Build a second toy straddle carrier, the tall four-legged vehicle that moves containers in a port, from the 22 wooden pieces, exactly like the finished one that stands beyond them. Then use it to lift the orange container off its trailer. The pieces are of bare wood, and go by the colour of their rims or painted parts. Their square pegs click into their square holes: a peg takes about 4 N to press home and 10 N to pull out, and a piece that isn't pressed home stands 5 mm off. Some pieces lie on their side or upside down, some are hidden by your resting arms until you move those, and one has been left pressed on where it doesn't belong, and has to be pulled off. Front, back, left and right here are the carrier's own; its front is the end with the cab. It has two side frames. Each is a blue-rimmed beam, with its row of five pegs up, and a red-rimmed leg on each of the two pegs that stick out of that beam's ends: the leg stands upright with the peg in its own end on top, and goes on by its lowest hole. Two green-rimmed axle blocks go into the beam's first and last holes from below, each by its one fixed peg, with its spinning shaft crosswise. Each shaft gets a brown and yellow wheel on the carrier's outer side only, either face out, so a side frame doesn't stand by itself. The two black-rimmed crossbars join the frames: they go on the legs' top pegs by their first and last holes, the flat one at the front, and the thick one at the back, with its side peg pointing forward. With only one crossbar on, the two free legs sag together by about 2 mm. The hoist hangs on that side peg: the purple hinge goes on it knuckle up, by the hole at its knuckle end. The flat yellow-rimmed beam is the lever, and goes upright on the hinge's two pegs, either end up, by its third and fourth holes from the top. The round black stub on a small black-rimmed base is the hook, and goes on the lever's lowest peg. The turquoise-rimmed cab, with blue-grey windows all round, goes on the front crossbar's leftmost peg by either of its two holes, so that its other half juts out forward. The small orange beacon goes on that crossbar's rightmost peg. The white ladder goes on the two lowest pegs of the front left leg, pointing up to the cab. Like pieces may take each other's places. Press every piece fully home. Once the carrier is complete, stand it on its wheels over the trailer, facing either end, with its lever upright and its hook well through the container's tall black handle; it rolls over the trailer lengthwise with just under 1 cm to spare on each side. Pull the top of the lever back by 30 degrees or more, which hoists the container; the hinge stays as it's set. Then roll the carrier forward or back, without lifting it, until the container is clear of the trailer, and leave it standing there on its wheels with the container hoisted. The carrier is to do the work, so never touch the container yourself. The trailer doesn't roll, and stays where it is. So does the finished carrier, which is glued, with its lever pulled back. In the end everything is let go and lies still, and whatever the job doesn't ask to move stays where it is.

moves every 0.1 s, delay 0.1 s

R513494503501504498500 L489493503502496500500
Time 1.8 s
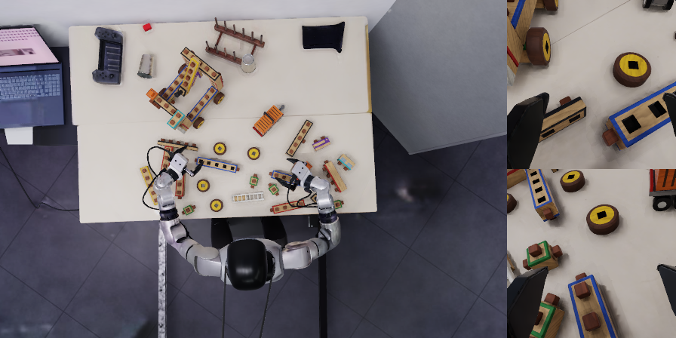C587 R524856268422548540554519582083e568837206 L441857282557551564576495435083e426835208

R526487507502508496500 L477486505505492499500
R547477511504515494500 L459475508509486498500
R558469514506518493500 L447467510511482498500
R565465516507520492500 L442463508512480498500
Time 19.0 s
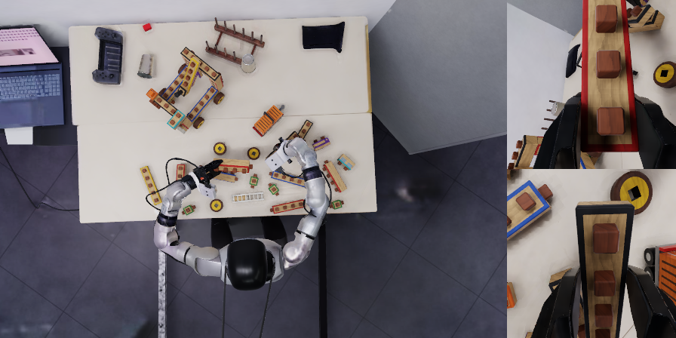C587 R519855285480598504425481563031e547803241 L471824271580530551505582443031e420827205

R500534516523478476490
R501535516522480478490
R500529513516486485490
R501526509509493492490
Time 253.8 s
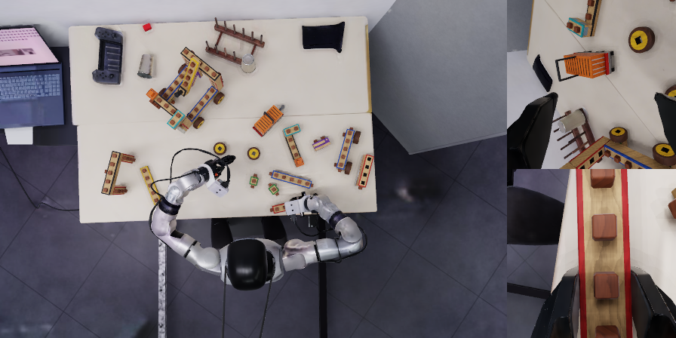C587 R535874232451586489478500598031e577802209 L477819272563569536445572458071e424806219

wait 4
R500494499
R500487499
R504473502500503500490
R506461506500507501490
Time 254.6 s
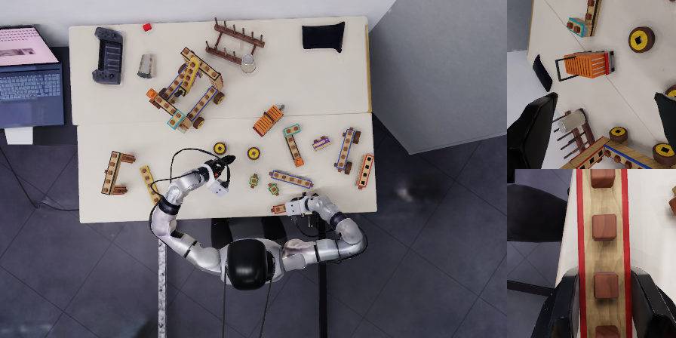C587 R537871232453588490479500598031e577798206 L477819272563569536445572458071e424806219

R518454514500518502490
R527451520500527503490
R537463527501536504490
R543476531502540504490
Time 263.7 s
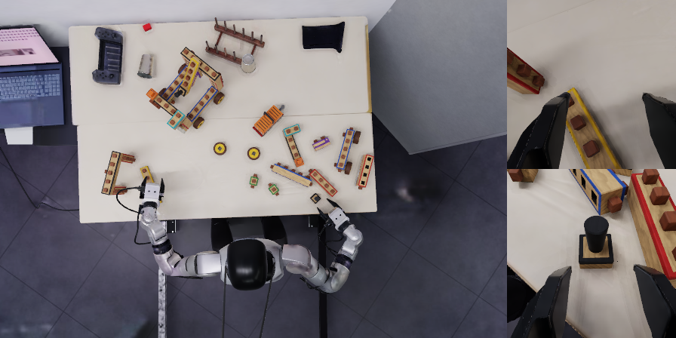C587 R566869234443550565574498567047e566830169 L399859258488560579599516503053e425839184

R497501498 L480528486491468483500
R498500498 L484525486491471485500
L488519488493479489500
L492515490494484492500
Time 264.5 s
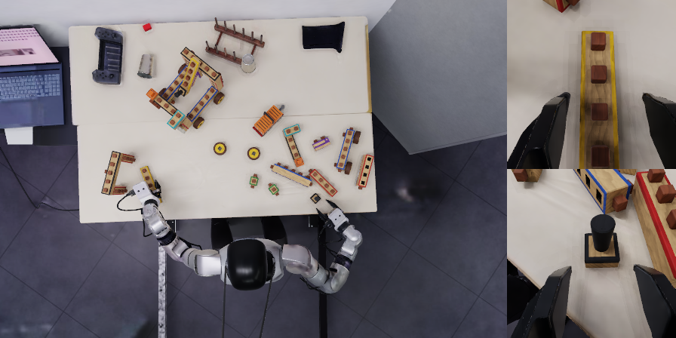C587 R565870234442550564574499567047e566830168 L394869254475571566592496539053e429844192

L498500498
L498500498
L499500499
hold
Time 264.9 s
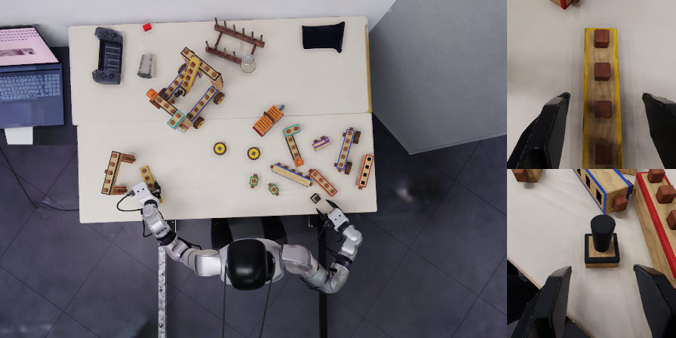C587 R565870234442550564574499567047e566830168 L394869253474572565592498539053e428844192

hold
hold
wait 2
R498501503 L499501503
R496503505 L498503505
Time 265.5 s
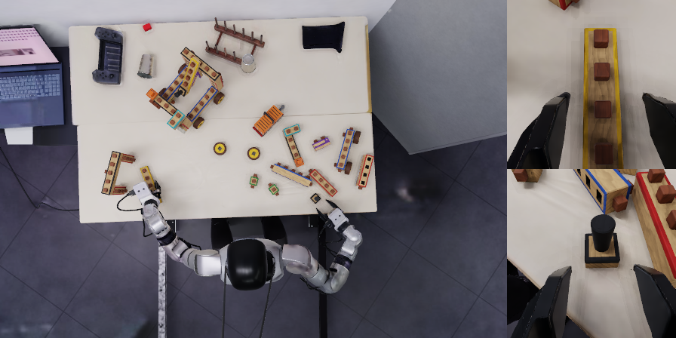C587 R564870234442550564574499568047e566830169 L394869254474572565592499538053e428844192

R491507510 L495509510
R488510513 L494514513501500500500
R487512513 L494516514
R488512512 L495515513
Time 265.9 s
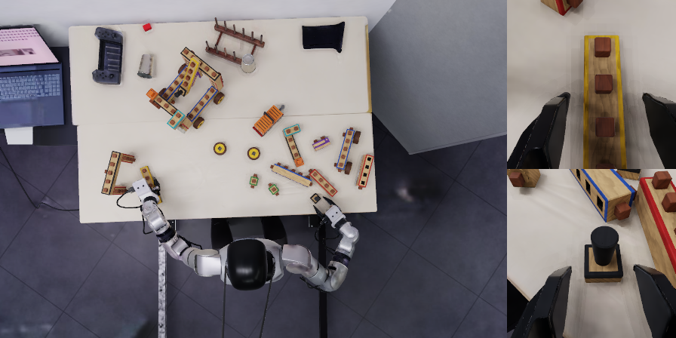C587 R561872238441549565574499568047e566832170 L391872257473571565592500538053e428843194

R491510509 L498513510
R493508507 L499511507
R497505504499499499460 L501507504500500498460
R498503502499499499460 L502504503500500498460
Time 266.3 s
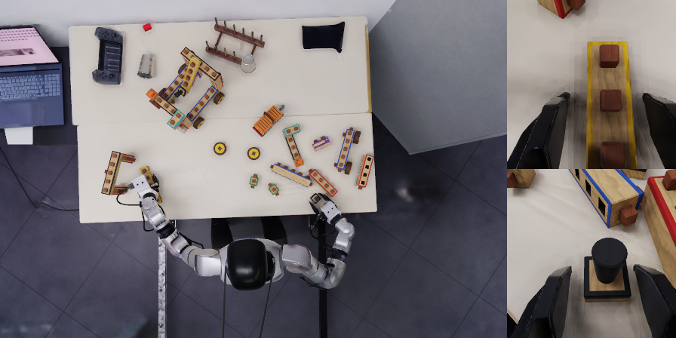C587 R558874240441549564574499568033e566834172 L390875260473571565592500539039e429843196

R500502500499499499468 L503502502500500499461
R500502500499500499471 L502502502500500499470
R501502500499500499470 L502502502500500499470
R500502500499499499470 L503502502500500499470
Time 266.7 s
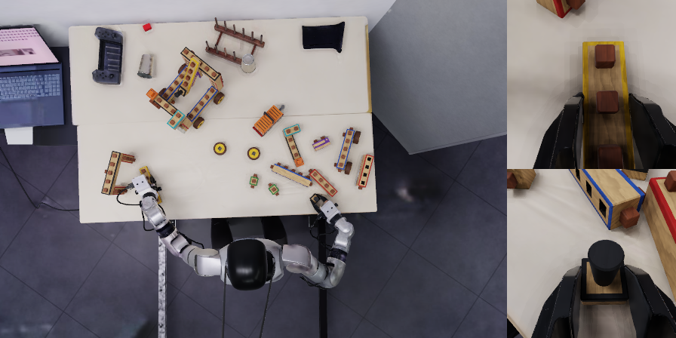C587 R558874240441549564574500568031e566834172 L390875260473571565592500539031e429843197

L503502501
L502502500
L502502500
L502502500
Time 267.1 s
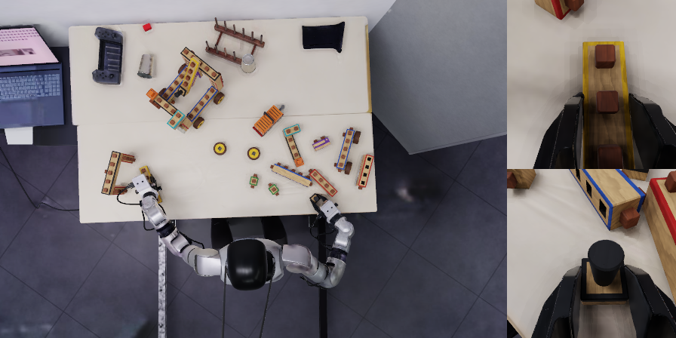C587 R558874241441550563573499568031e566833172 L390875260473571565592500539031e429843197

L502501500
L501501499
L501501499
hold
R500494500 L501494499
R500487500 L501488499
R493476504501498500490 L502475502501502502490
R486466511505496501490 L501462506504504505490
R466464526510490502490 L508447517509514514490
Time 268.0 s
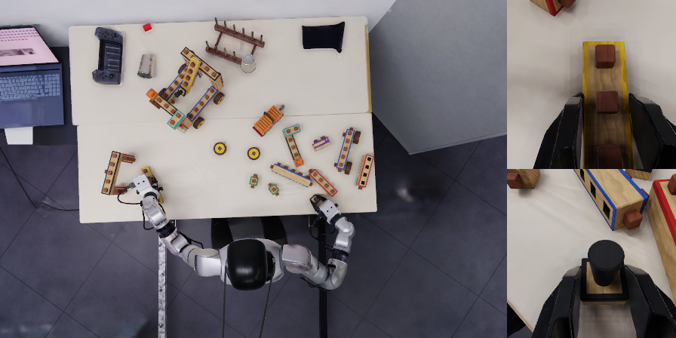C587 R555868242439551561570499571031e568832174 L393869261475570566594501535031e427842196

R450468536512485503490 L516441526513522521490
R438471538514481502490 L528441531514528525490
R435474533513479501490 L537444533514530525490
R434474528514479499490 L545451531513531524490
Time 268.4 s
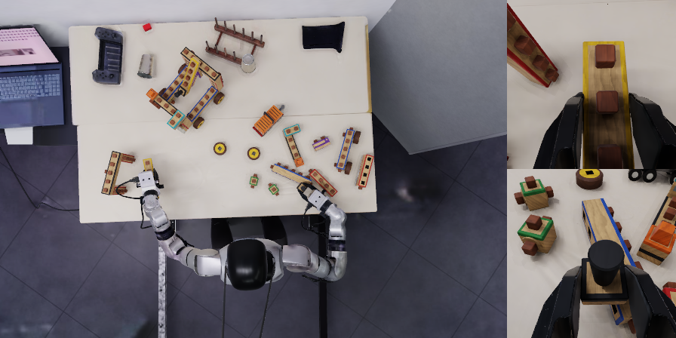C587 R538859254428542555556489582031e570834183 L401853270482556581598519509031e424839195

R434474525515478498490 L551457528513532523490
R433473519517478496490 L558465522512533522490
R432472516519477494490 L563470518511533522490
R431471509522477492490 L567478512510534521490
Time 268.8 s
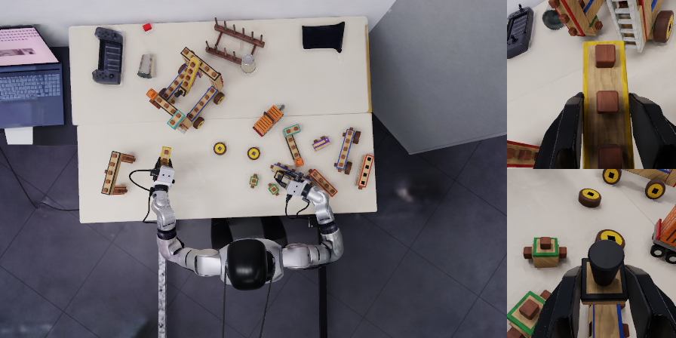C587 R514849264416536542531468590031e568837200 L421842278505544590586543474031e422836195

R430471504524476492490 L568483508509534519490
R432475497527476491490 L569490501509535518490
R434478493529476489490 L569495496508534517490
R447488494526480491490 L568504491507534516490
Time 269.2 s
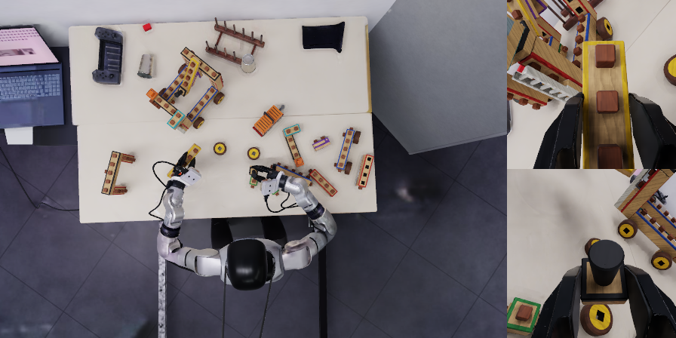C587 R488840265411536527497437577031e561837218 L449840279538541583555562444031e422834198

R459494497521484493490 L567508488506534515490
R478500501512491497490 L558513486505531513490
R489500504507495499490 L551515485504528511490
R495497503503498501490 L536513489503520508490
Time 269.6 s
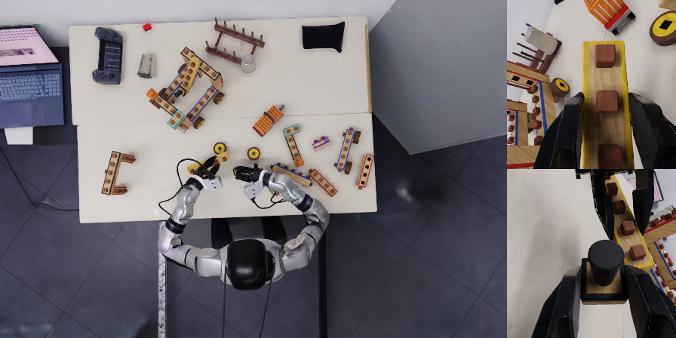C587 R481842265411539523486429569031e556836224 L468845275558545568525570433031e422834201

R495492501503498502490 L526508493504515506490
R495489499503498503490 L512502498503508503490
R495489499503498503490 L503497501503503501490
R494489499503498503490 L498494503
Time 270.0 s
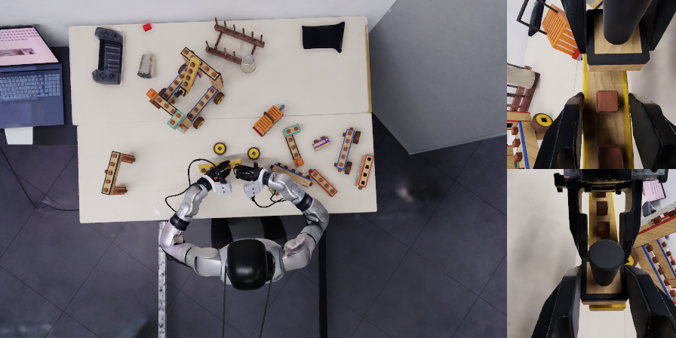C587 R481842265411539523486428568031e556836224 L476848272565548560512571430031e424835203

R495490499503498502490 L498493504503500500490
R496492500502499502490 L498493504
R498494500 L498493504
R499495500 L497495503
